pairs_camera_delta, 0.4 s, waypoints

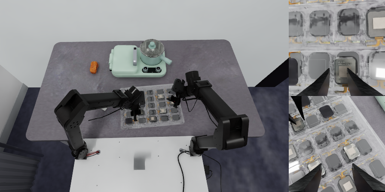R 143 0 903, -59 17 79, 37 -81 45, 43. L -31 83 963, 38 32 87, 11 92 -38, 25. Camera 916, 2 -48 -88

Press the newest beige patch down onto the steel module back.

R: position x=+0 y=+0 z=+0 rotation rx=+0.0 ry=+0.0 rz=+0.0 | L: position x=-7 y=+10 z=+11 rotation rx=-0.4 ry=-1.3 rz=+0.8 grip=-1
